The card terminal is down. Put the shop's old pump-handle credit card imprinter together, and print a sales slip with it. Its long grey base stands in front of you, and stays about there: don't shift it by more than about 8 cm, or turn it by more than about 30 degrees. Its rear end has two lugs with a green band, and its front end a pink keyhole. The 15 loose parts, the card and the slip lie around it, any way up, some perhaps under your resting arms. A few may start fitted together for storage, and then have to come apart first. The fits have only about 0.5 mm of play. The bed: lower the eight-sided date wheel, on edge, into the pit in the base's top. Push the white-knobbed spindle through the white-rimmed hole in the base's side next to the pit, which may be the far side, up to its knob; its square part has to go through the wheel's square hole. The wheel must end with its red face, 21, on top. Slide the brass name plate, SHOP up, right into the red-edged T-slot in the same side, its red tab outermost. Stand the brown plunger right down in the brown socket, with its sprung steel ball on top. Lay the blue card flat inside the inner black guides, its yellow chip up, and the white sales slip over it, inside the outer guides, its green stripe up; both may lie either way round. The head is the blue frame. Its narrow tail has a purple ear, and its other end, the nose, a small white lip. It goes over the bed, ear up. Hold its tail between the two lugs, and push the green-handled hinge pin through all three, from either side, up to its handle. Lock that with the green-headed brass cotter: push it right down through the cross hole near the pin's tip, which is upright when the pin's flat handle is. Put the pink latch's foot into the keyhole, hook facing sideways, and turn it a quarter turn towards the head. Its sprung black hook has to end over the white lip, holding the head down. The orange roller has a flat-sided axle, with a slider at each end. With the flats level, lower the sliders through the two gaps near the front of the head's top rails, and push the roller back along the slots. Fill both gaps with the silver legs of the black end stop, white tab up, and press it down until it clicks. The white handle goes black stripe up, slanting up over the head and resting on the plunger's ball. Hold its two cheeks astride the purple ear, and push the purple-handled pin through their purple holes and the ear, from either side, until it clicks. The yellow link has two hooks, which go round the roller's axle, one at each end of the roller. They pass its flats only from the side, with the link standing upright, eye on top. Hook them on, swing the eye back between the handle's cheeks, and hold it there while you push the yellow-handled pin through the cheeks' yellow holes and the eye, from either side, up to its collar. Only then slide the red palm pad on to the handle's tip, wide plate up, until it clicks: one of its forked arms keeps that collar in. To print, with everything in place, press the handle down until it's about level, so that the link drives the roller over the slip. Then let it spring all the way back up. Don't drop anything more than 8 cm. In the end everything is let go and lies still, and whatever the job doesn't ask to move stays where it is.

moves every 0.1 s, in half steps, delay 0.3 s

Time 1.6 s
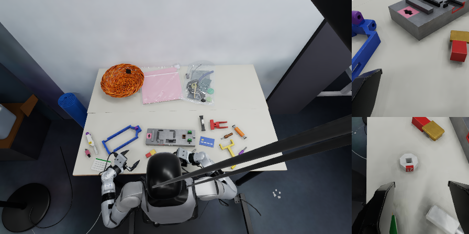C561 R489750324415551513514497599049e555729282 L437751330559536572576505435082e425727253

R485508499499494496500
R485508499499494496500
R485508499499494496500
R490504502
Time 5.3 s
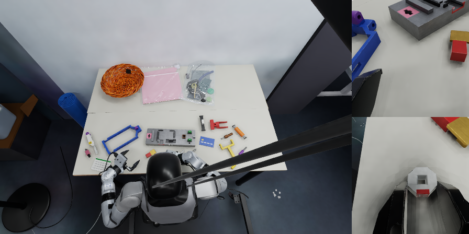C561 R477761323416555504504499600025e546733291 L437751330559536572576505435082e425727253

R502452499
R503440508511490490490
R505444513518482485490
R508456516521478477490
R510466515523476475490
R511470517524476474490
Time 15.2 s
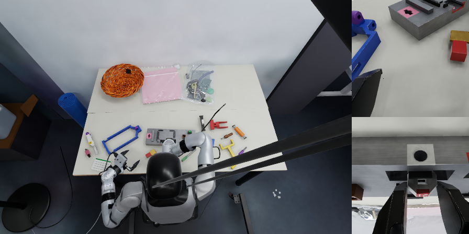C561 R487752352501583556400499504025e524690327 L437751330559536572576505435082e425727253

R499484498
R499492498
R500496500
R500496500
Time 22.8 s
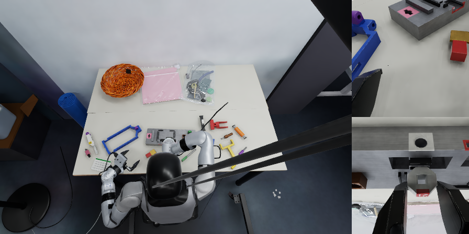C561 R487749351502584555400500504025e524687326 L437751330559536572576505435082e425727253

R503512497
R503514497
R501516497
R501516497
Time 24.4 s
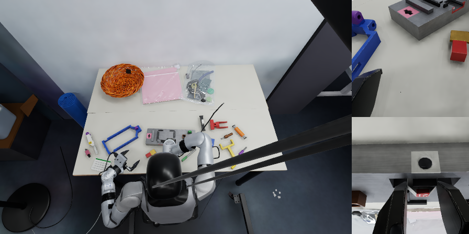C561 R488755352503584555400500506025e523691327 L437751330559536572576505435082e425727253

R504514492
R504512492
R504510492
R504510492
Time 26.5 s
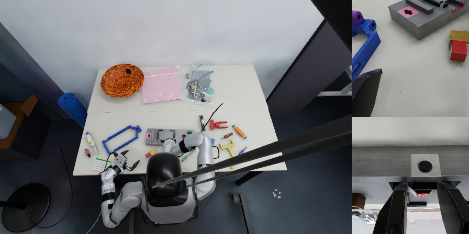C561 R488754352502583556400499505025e523691327 L437751330559536572576505435082e425727253

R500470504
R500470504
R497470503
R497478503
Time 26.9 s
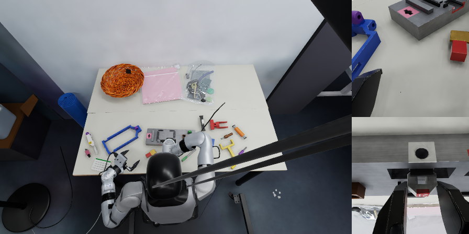C561 R488751352502583556400499505025e524689327 L437751330559536572576505435082e425727253

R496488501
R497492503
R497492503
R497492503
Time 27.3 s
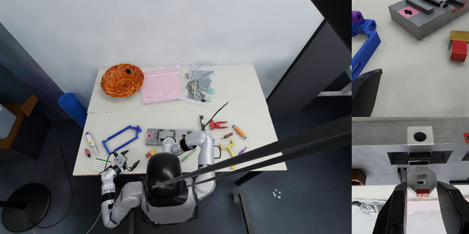C561 R487748352502582557400498505025e524687326 L437751330559536572576505435082e425727253

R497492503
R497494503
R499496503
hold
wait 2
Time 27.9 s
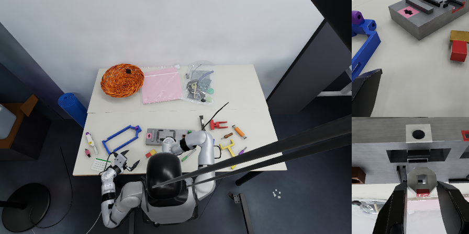C561 R487747352501582557400498505025e524687326 L437751330559536572576505435082e425727253

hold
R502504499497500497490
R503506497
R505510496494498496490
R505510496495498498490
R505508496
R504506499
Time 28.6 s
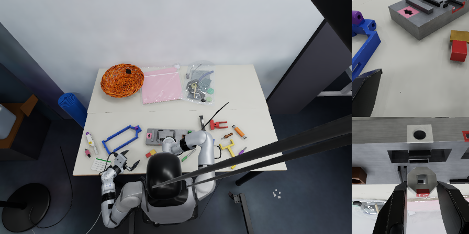C561 R487748352502583556400499505025e525686326 L437751330559536572576505435082e425727253

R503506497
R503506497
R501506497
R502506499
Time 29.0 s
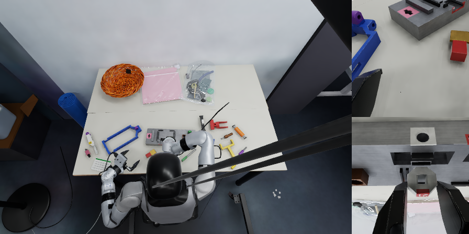C561 R488748352503583555400500505025e525687326 L437751330559536572576505435082e425727253

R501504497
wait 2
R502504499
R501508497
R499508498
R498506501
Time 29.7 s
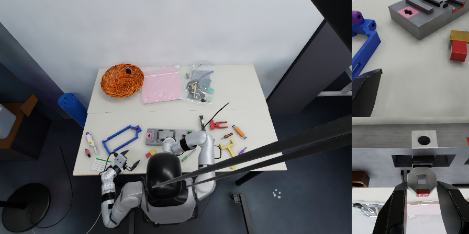C561 R488749351503584554400500505025e525687326 L437751330559536572576505435082e425727253

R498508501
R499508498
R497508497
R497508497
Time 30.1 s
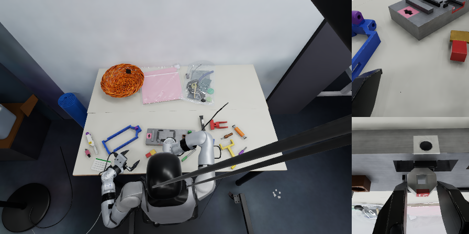C561 R488750351503584554400500506025e525688327 L437751330559536572576505435082e425727253

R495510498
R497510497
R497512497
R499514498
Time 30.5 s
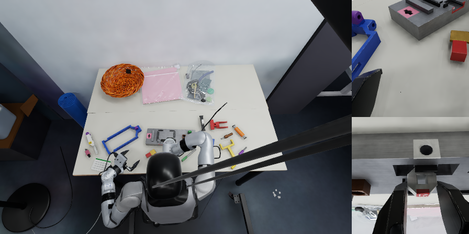C561 R488751351503584555400500507025e524689327 L437751330559536572576505435082e425727253

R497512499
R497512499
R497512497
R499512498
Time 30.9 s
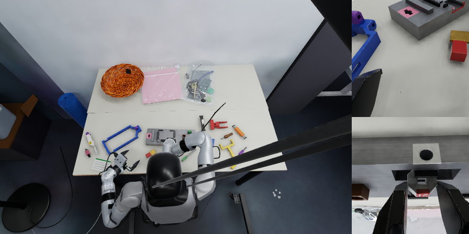C561 R488753352504584554400500507025e524690327 L437751330559536572576505435082e425727253

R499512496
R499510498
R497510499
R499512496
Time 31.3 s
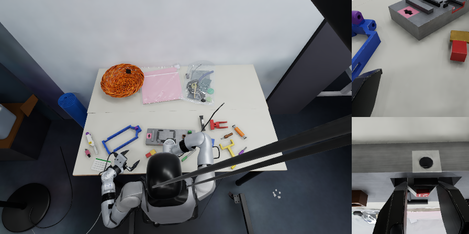C561 R488755352503584554400499506025e523691327 L437751330559536572576505435082e425727253

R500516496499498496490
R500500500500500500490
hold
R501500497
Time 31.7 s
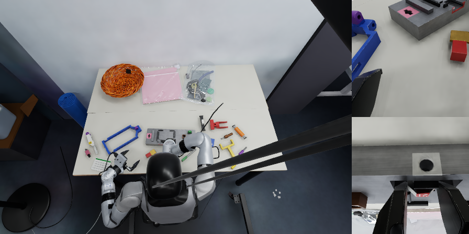C561 R488755352504583555400500507025e523691327 L437751330559536572576505435082e425727253

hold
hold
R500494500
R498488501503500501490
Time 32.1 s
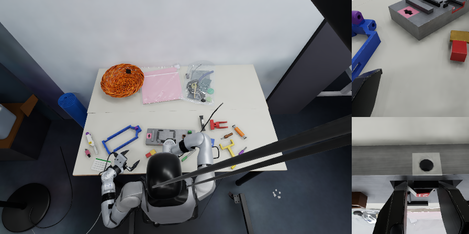C561 R488755352504584555400500506025e523691327 L437751330559536572576505435082e425727253

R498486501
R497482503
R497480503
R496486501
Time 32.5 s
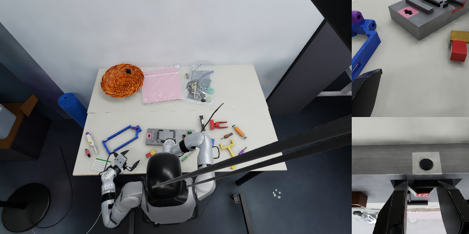C561 R488754352503583555400500506025e523691327 L437751330559536572576505435082e425727253

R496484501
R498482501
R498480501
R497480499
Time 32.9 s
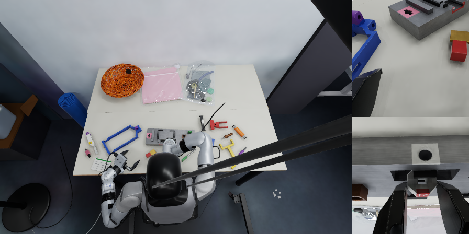C561 R488752352503583555400500506025e524689327 L437751330559536572576505435082e425727253

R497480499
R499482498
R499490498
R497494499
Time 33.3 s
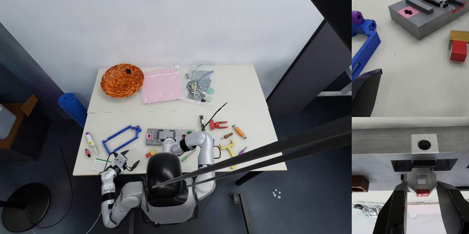C561 R488749352503583556400499506025e524688326 L437751330559536572576505435082e425727253

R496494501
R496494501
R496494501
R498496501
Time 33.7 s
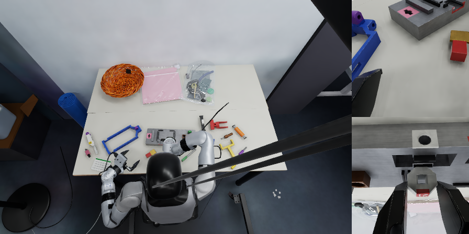C561 R488748352503583556400499506025e525687326 L437751330559536572576505435082e425727253

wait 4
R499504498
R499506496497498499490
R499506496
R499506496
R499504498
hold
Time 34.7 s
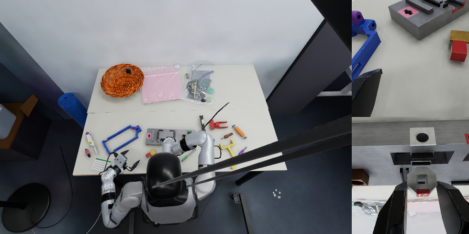C561 R488748351502583556400500505025e525687326 L437751330559536572576505435082e425727253

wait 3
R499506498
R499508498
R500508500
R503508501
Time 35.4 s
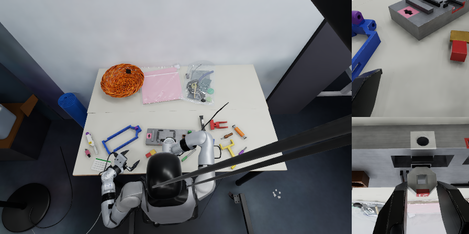C561 R488749351503583555400500505025e524687326 L437751330559536572576505435082e425727253

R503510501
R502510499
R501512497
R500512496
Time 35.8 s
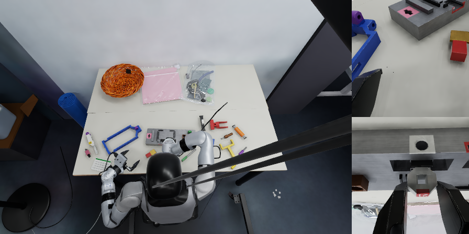C561 R488750351503583555400499506025e524688327 L437751330559536572576505435082e425727253

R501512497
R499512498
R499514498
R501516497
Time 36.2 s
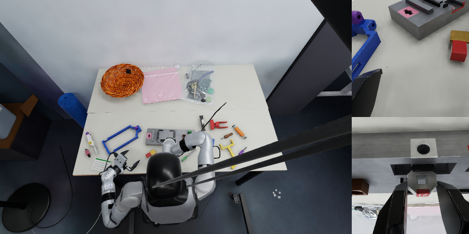C561 R488751351503583555400499507025e524689327 L437751330559536572576505435082e425727253

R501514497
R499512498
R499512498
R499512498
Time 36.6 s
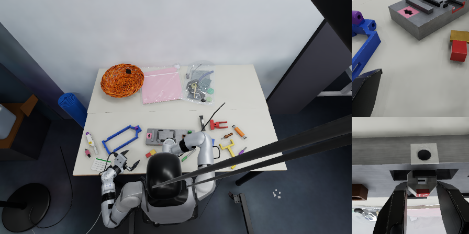C561 R488753352503584555400499507025e524690327 L437751330559536572576505435082e425727253

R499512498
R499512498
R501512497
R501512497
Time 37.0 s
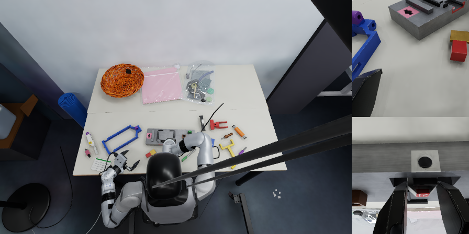C561 R488755352503584555400500507025e523691327 L437751330559536572576505435082e425727253

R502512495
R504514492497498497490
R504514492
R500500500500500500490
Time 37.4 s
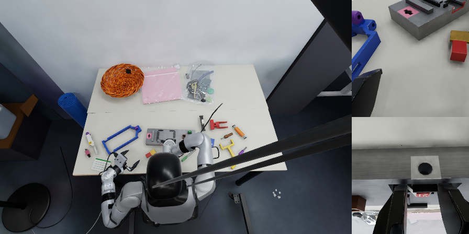C561 R488756352503583555400500506025e523692327 L437751330559536572576505435082e425727253

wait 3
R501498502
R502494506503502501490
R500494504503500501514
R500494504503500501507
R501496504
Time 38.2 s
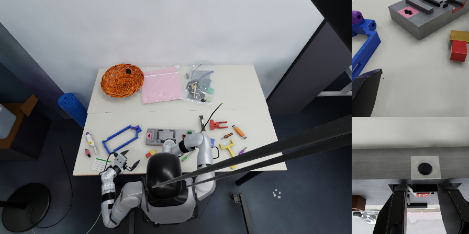C561 R488756352503583555400500506027e523692327 L437751330559536572576505435082e425727253

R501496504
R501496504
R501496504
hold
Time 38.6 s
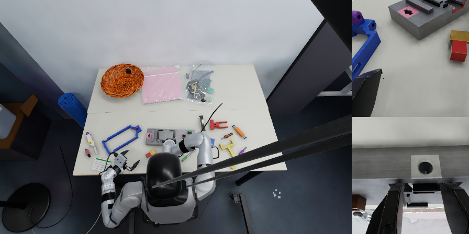C561 R488756352503583555400499507032e523692327 L437751330559536572576505435082e425727253

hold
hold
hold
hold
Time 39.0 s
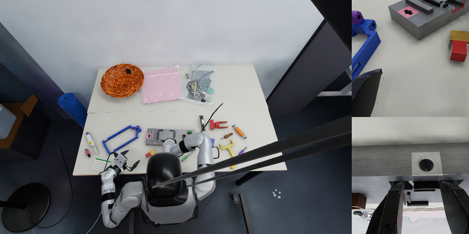C561 R488755352503583556400499507032e523691327 L437751330559536572576505435082e425727253

R498476490 L506486500504506505500
R497454480 L512472498510512511500
R496442467494502502500 L518462498518522519493
R497442458488504502500 L520460497522526524493
R499458456475506507500 L522464496522528526489
R496472455464506513500 L524464495523528528492
R496482455459504515500 L526468495523530528492
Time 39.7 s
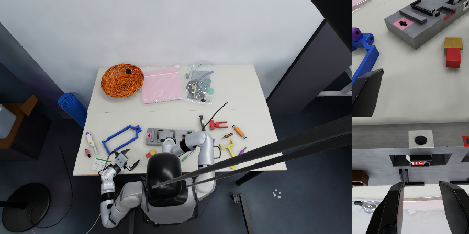C561 R488745349502583556400498507032e526686326 L440746329563535569568517429076e424725253

R493484452458504518500e533482492 L526470497525530527500
R493486452456504520500e533486492 L525474497525530527494
R493486453457504522500 L525476497525530527500
R493482458460504525500 L525478497525530527500
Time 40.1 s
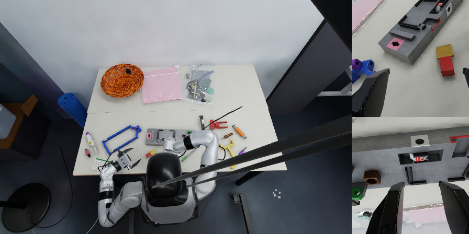C561 R488740343498592539401492512032e531682325 L445741328569537562551536422065e421724255

R494480462461506527500 L524480495525528527500
R496476465462506529500 L526482495523528528500
R496474467462506531500 L526484495523530528500
R500470472466506534500 L526486495522530526493
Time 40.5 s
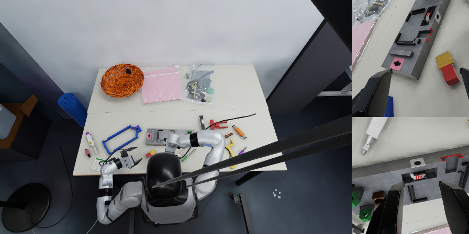C561 R489737337484598515404481521032e540681322 L449736328574540554527557422062e419723258

R501466474468506535500 L526490495522530526493
R507464478471508538500 L526490495522530526492
R510464481474508539500 L526492495522530526495
R519462487479508540500 L526494495522530526494
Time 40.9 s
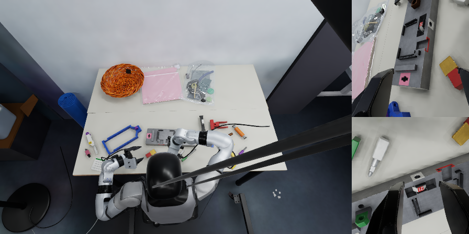C561 R491733333469595500409471529032e548682319 L453734327576544548506568427056e418723261

R523460487482508543500 L526496495520530527500
R535458491487508545500 L524498495521530528500
R542458493492510548500 L523500494520530527500
R551460494502508546500 L523500494522528526500
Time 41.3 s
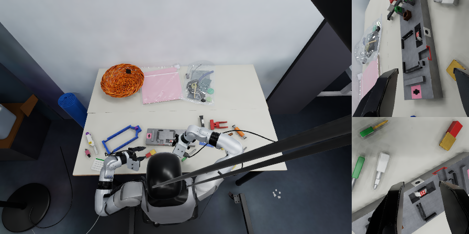C561 R496728332449586491419457540032e557683311 L458732327577550540482577439049e416722266

R559462493510506543500 L523502494522528524500
R540470494510502533500 L516502496515520518500
R543478490514500527500 L516504498513520519493
R553484487520500525500 L518506498517522522493
